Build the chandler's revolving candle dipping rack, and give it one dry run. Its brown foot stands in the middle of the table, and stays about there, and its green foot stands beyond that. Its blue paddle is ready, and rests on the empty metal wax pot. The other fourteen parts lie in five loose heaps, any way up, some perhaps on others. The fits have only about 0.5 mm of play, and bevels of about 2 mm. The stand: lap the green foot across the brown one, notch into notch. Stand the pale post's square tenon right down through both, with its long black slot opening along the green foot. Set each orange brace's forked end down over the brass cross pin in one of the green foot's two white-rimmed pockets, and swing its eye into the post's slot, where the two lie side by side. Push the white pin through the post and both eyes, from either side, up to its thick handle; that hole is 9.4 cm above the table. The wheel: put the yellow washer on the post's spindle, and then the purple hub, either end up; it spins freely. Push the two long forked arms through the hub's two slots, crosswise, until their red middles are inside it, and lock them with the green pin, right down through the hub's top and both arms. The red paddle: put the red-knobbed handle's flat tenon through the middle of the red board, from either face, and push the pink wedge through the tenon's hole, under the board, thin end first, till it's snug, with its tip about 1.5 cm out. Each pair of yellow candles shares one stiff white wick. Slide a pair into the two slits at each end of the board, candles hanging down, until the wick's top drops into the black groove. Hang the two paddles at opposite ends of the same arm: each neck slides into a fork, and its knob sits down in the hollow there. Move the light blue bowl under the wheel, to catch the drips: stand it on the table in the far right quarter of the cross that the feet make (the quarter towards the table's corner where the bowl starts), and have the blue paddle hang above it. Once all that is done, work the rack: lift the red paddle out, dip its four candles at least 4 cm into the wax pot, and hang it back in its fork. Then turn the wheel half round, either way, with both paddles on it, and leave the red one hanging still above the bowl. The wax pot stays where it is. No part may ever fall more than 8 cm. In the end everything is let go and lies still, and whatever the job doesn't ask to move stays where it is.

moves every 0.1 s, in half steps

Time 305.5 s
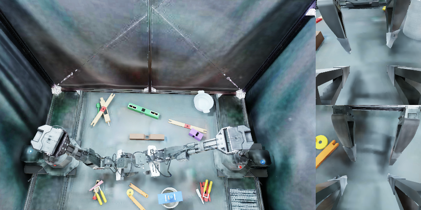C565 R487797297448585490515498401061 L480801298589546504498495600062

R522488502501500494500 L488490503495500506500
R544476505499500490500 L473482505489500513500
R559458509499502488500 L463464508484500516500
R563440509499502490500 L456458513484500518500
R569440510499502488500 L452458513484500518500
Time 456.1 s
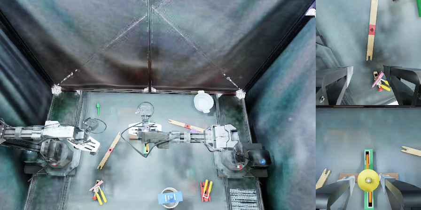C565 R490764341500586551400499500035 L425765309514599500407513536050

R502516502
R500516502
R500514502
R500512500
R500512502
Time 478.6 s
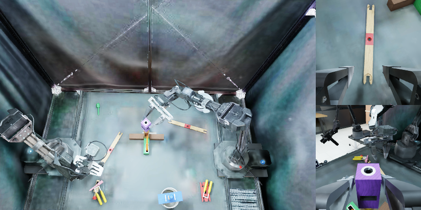C565 R489752338432525431571500429036 L429791302525584548409504541047

L502538500523506496500
L502536504520502498500
L500534504518504498500
L500528504514502498500
L498520504510502499500
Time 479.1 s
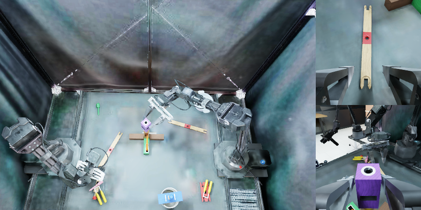C565 R489752338432525431571500429036 L431798301528577557409502542047

L497516508508502501500
L497516510506502501500
L497516510
L497516512
L495514511504500500500
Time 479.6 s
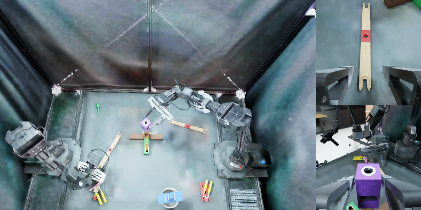C565 R489752338432525431571500429036 L431802301529575559410501543047

L495510511
L495504511
L493502509
L493500509
L493500509
L493500509
L493500509
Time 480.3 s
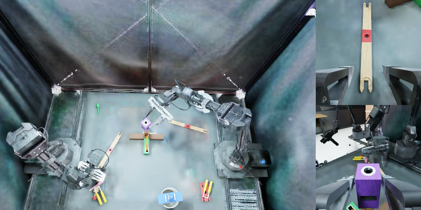C565 R489752338432525431571500429036 L431803302529575560410500543047

L498498504
hold
hold
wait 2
L502504504
L502510504
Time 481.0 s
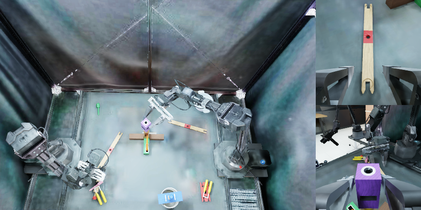C565 R489752338432525431571500429036 L431803303529574560410500543047

L503514506
L501518506
L503518508
L501518508
L501518508
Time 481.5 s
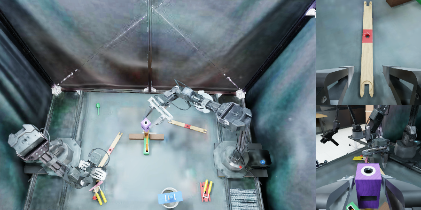C565 R489752338432525431571500429036 L432806304530575560410501543047

L501520508
L501518508
L501516506
L501516506
L499512506
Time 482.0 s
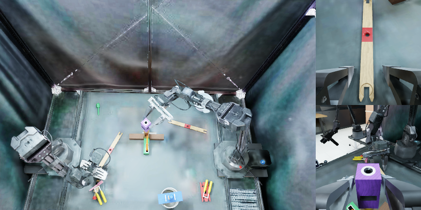C565 R489752338432525431571500429036 L432808305530574560410501543047

L500508504
L500504502
L498504504
L498504502
L498504502
L498504502
hold
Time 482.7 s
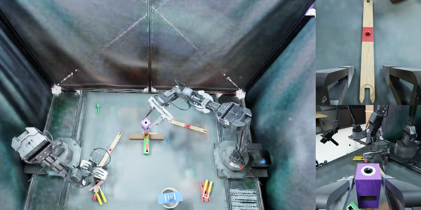C565 R489752338432525431571500429036 L432809305529574560410500543047

hold
hold
hold
L502500500500500500460
L500500500500500500460
L500500500500500500468
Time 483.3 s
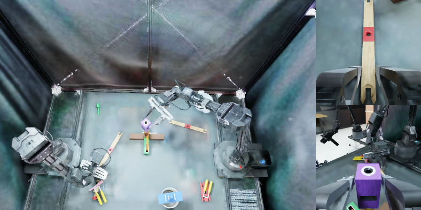C565 R489752338432525431571500429036 L432809305529574560410500543021

L500500500500502500480
L500500498500502500480
L500500500500500500480
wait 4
L500488498
L500476498
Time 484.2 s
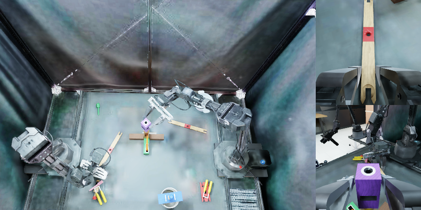C565 R489752338432525431571500429036 L432809305529574560410500543021

L506450499500502498490
L510432497498504498490
L525410491494510495490
L536396488493516493490
L546382489493520491490
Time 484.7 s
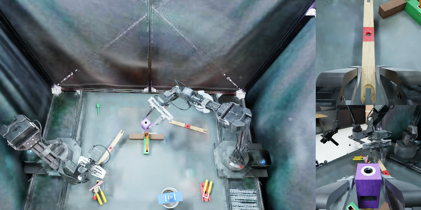C565 R489752338432525431571500429036 L434793305534575556414500551021

L549376489495522491490
L551374490499522494490
L551372492501522494490
L551378492502522496490
L553382492502520496490
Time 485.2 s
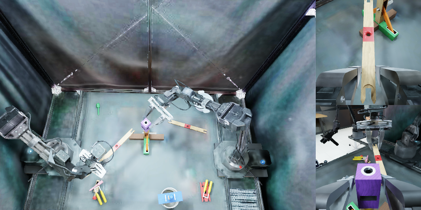C565 R489752338432525431571500429036 L444768303544575550425499566021

L551410498500514496490
L546438501500508496490
L532464502
L521476496
L513486495
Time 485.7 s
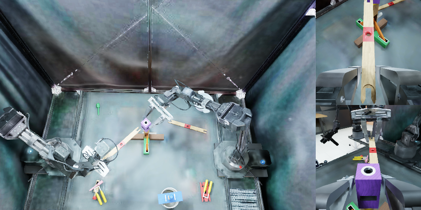C565 R489752338432525431571500429036 L449760303546575548428499570021

L512488497
L513488495
L512488497
L508490497
L506494499
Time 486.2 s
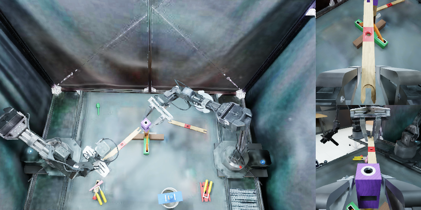C565 R489752338432525431571500429036 L450759303547574548429500570021

L504496500
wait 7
L506500501
L512500501
L516502502502498502490
L516502502
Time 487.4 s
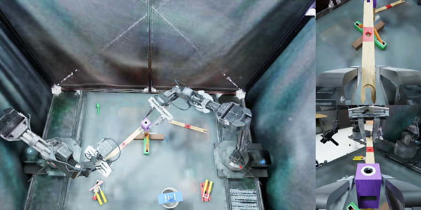C565 R489752338432525431571500429036 L453758303547574548429499570021

L510502501
L504502500
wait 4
L500500500502502500490
hold
hold
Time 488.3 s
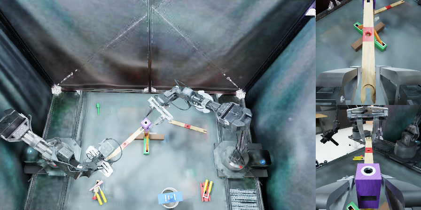C565 R489752338432525431571500429036 L454758303546574549429498570021

hold
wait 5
L504502502
L507502507
L507500507
L507498513500496500490
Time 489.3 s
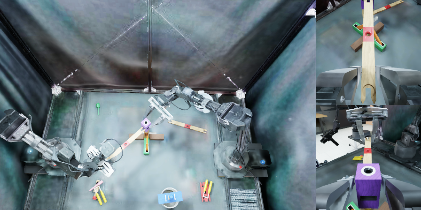C565 R489752338432525431571500429036 L454759304547574549429498571021

L510500515
L512498515
L512494515
L510492515
L512494515
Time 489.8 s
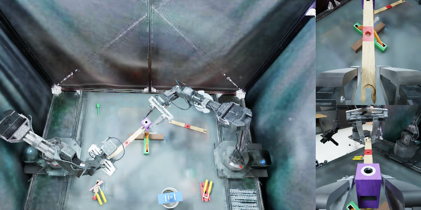C565 R490752339431525431571500429036 L456759305546574549429497570021

R498500496 L500500500500500500490
R496502496 L500500500
R496502496
R496502496
R496502496 L496498500
R496502496 L492496495
R498500498 L493496493
L489498493
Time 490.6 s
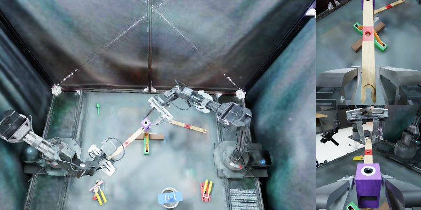C565 R489752338432525431571500430036 L455759305546574549429497571021

L487496489498500496490
L485496490
L487498492
R502500504 L490500499
L494500501
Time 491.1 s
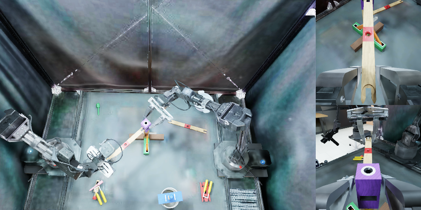C565 R489752338432525431571500430036 L454758303547574549430498571021

L494500501
L494500501
L496500502
hold
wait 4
L502504496502498502490
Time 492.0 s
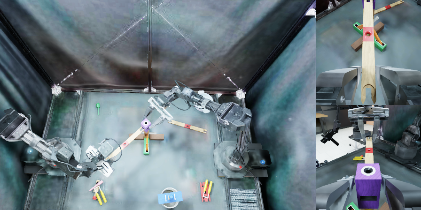C565 R489752338432525431571500430036 L453758303547574549429499570021

L503504494
L505504494
L507502495
L506500497
L506498497
L506498497
L506498497
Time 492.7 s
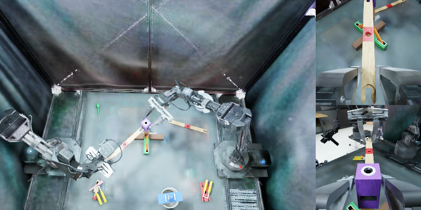C565 R489752338432525431571500430036 L453759303546574550429497570021

L504498496
L502498498
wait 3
L502498502
L502498502
hold
hold
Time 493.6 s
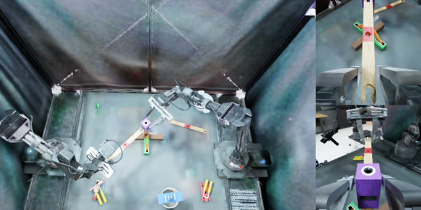C565 R489752338432525431571500430036 L454759303546574549428498570021

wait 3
L504498504
L505504507
L507504511
L509504513
L509502511
L509500513
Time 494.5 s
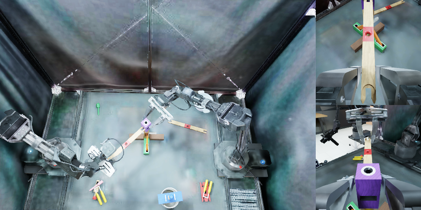C565 R489752338432525431571500429036 L455759304546574549428498570021

L507500513
L507500513
L507500511
L509500509
L509502513
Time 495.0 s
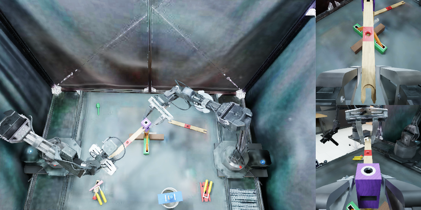C565 R489752338432525431571500429036 L457759306546574549428498570021

L512500515
L512502515
L512500517
L500500500
L500500500500500500490
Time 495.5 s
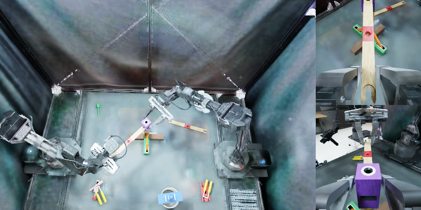C565 R489752339431525431571500429036 L458759307546574549428498570021

R498500496
hold
R498500496
L498498498
L494496497
L494496497
L496496500
hold
L498496500
hold
L496496500
L498498500
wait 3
L504500504
L507500507
L511502511
L513502511
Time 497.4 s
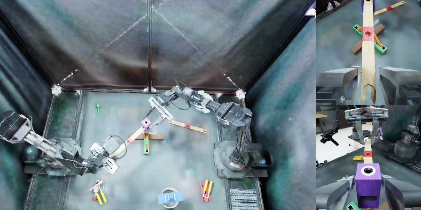C565 R489752338432525431571500429036 L458759307546574549428498570021

L515502514
L517504514
L517508514502500502490
L515506512
L515504512
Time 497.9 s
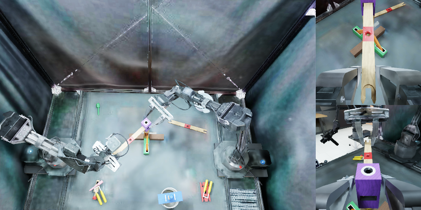C565 R489752338432525431571500429036 L460759309546574549428499570021

L516504516
L518502518
L516504518
L516506516
L515506514
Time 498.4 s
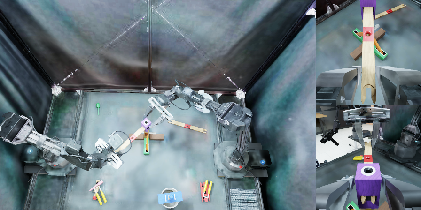C565 R489752338432525431571500429036 L462758312546574549429498570021

L515506514
L517506514
L517504514
L516504516
L516504516
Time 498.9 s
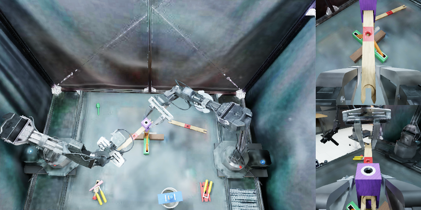C565 R489752338432525431571500429036 L464758314546574549429498570021

L514506516
L514506516
L516506516
L516506516
L516504516
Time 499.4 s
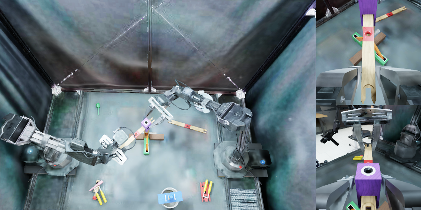C565 R489752338432525431571500429036 L466758316546574549429498570021

L516506516
L516506516
L516506518
L516504518
L514504518
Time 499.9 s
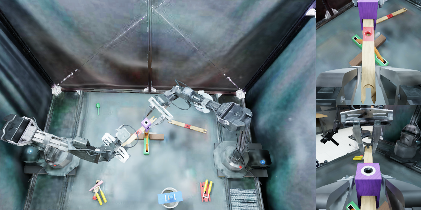C565 R489752338432525431571500430036 L469758318546575548429498570021

L514506516
L516504516
L516506516
L516504518
L516504520
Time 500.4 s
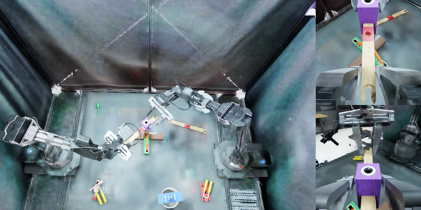C565 R489752338432525431571500430036 L471758321546574549429498570021

L514506516
L516504518
L516504518
L514506516
L514504516
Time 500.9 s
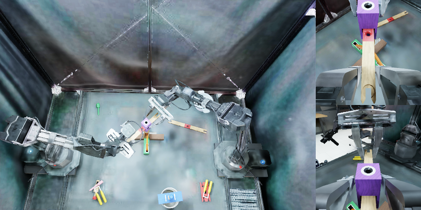C565 R489752338432525431571500430036 L474758323546575549429498570021

L516504518500500502490
L516504518
L516506516
L514508516
L514508516
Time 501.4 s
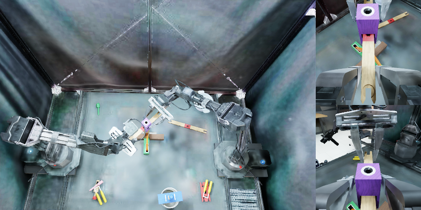C565 R489752338432525431571500430036 L476758325545575548429498570021

L516506516
L516508518498500502490
L516506516
L513506513
L511508511
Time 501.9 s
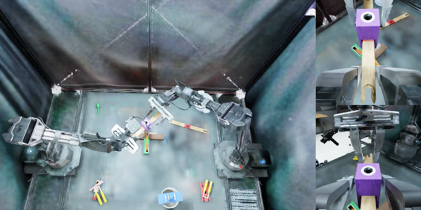C565 R489752338432525431571500430036 L478758328545575548429498570021

L505504507
L498500500500502500490
hold
hold
hold
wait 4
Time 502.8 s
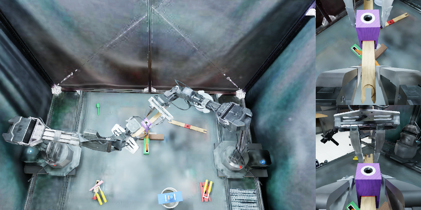C565 R489752338432525431571500430036 L478758328545576547429498571021

hold
hold
R500500502502500500514
R500500502500500500511
R498496500500502502506
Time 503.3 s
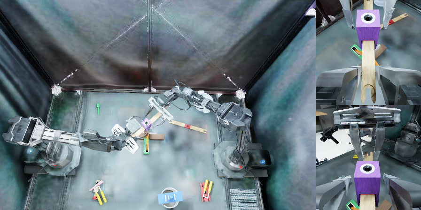C565 R489753338432526432571500430047 L478758328546575547430498571021

R498494500
R498492500
R498492500
R509492507
R516490516
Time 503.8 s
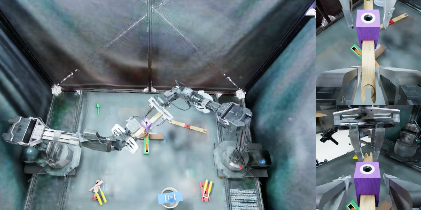C565 R490752338432525431571499429047 L478758328546575547430498571021

R531484530
R541476543502502498500
R544466539505510491500
R545456531508518485500
R548458517513524477500
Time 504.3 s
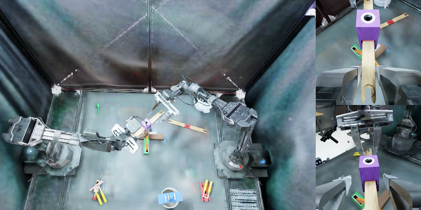C565 R498748345430531436566494425047 L478758328546575547430498571021

R553472512513528473500
R563488513513530471500
R569504516511530471500
R574520518511528471500
R578530519511528473500
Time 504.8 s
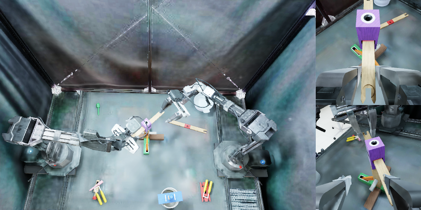C565 R511749346428552453547487413047 L478758328546575547430498571021

R559526515510522479500
R559530515508520481500
R563538515508520479500
R563538515508520481500
R565542515508520479500
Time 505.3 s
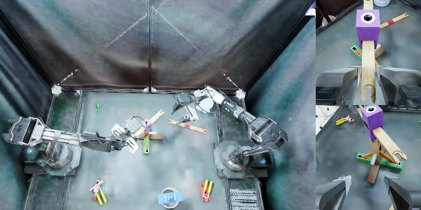C565 R523755348431564465533485407047 L478758328546575547430498571021

R567546516508522479500
R567546516508522479500
R566548517506522479500
R568554518507522477500
R567552516506520479500
